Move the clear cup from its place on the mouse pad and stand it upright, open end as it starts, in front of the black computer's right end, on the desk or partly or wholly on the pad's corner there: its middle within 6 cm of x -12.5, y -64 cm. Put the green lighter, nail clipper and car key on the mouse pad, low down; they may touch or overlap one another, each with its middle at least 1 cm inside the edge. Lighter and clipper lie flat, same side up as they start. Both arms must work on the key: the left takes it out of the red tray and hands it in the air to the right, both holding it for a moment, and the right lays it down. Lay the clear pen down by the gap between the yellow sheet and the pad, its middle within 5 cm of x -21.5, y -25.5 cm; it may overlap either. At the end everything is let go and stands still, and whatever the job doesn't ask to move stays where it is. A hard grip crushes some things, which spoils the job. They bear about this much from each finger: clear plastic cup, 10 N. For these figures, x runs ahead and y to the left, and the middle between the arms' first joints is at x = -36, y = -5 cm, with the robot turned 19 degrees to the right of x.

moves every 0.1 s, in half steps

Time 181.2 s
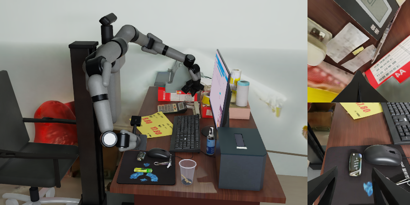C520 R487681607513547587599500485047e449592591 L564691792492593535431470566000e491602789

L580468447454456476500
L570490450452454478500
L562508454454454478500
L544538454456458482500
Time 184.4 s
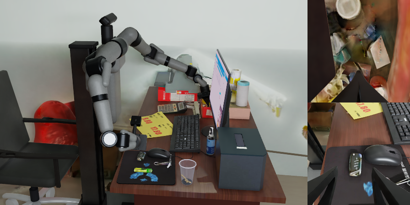C520 R487681607513547587599500485047e449592591 L588703772523596485403524509000e494617784

L498516502
L498514502
L498508500
L498504500
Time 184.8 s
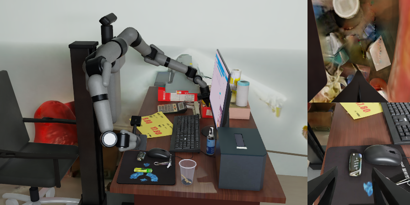C520 R487681607513547587599500485047e449592591 L588705773523596485403524509000e495618783

L498504502
L498506502
L498504500
L498504500
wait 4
L496506500
L494510499
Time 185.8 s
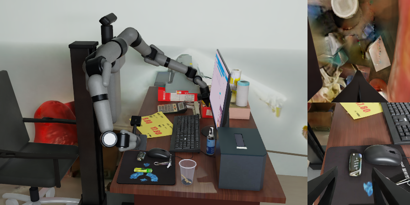C520 R487681607513547587599500485047e449592591 L588705773523596485404525510000e495618783

L490508497
L488504495
L483504491
L483506493
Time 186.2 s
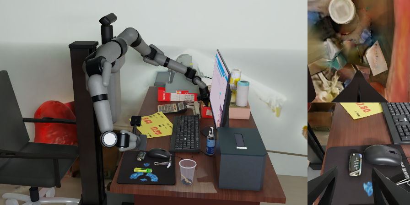C520 R487681607513547587599500485047e449592591 L587705771524596485404526511000e494618784

L486506497
L486506497
L484506495
L484506495
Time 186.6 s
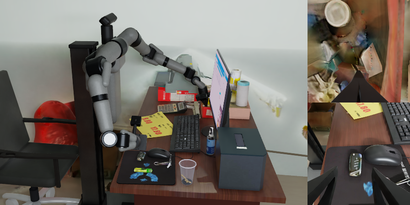C520 R487681607513547587599500485047e449592591 L585705770524596485404526511000e493617785

L488506499
L490506501
L492506501
L492506501
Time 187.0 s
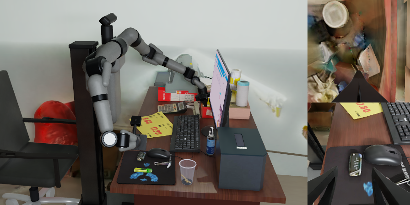C520 R487681607513547587599500485047e449592591 L584705770524596485404525511000e492617786

L492506501
L494504501
L494504501
L496504500
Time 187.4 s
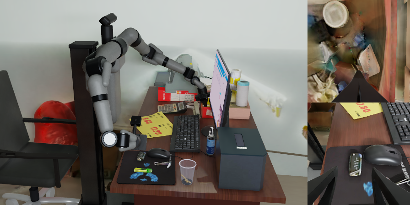C520 R487681607513547587599500485047e449592591 L584705770524596485404526510000e492617786

L496504500
L494488503
L494470503
L497450516509508505500
L505432530519518508500
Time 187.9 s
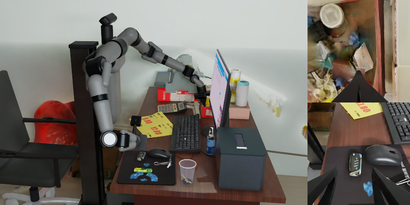C520 R487681607513547587599500485047e449592591 L581702771519597487403521513000e491613787

L504418550531532513500
L508402562537542515500
L494416563544546518500
L474438565546548520500
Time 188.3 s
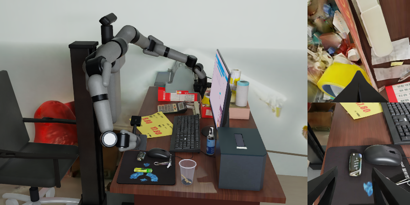C520 R487681607513547587599500485047e449592591 L577690782504599510410499544000e492605788

L447472555546550522500
L431494556548550524500
L426512553546548522500
L433520554542546520500
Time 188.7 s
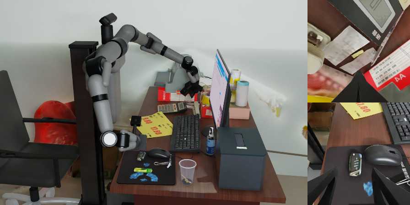C520 R487681607513547587599500485047e449592591 L563693792495593538429470564000e489601790

L456510546531534515500
L477502534523526510500
L499492516512514503500
L508488503504506500500
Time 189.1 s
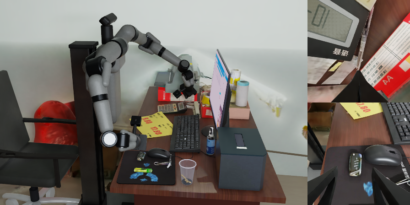C520 R487681607513547587599500485047e449592591 L555696799495584553444453569000e487601791

L512486499
L514486499
L514486499
L514486501
L510490501
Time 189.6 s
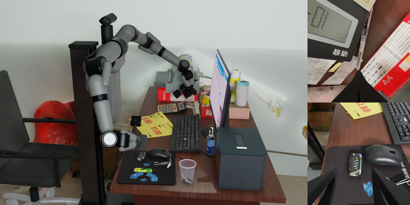C520 R487681607513547587599500485047e449592591 L555696799495584553445453569000e487601791

L508492501
L506494499
L506494499
L504496500
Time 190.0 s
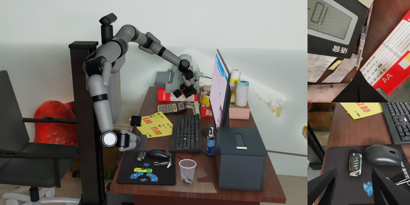C520 R487681607513547587599500485047e449592591 L555696799496584554445453569000e487600791

hold
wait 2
L499516512500500498518
L498532524500502498518
L497542530498500500515
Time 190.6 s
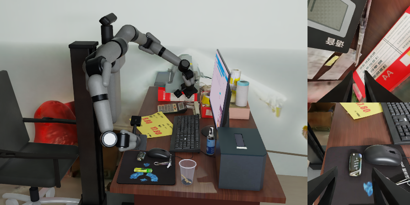C520 R487681607513547587599500485047e449592591 L557696801498584555444454569016e487601791

L487554529
L491540509
L494520499
L497508494
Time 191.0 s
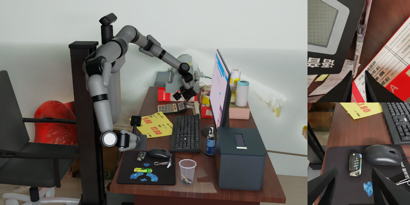C520 R487681607513547587599500485047e449592591 L555702805497584555445453569017e488604790

L500508496
L498506496
L498506498
L496506498
L496506500
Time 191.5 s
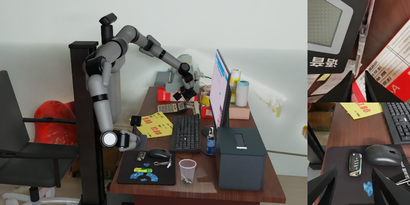C520 R487681607513547587599500485047e449592591 L556702805497584554445453569017e488604790

L496504500
hold
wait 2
L497514506
L493528513502498502500
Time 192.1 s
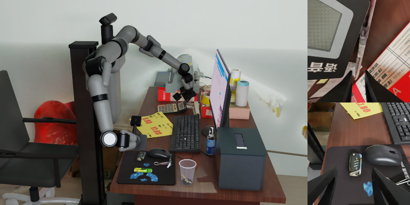C520 R487681607513547587599500485047e449592591 L555704806496584554445453569017e489605790

L493532517
L497526510
L498516504
L498508500
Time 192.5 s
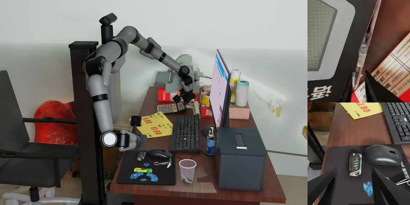C520 R487681607513547587599500485047e449592591 L555707808496584555444453568017e489608789

L496506500
L496506500
L496506500
L496506500
L498506498
L498504498
L498504498
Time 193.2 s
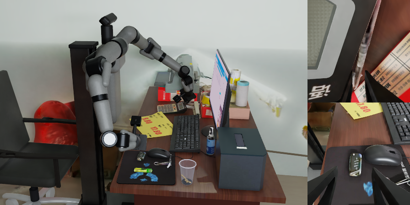C520 R487681607513547587599500485047e449592591 L555707808496584555444453568017e489608789

L498504498500500502490
L498504498500500502489
L498502498500500500495
L498502498
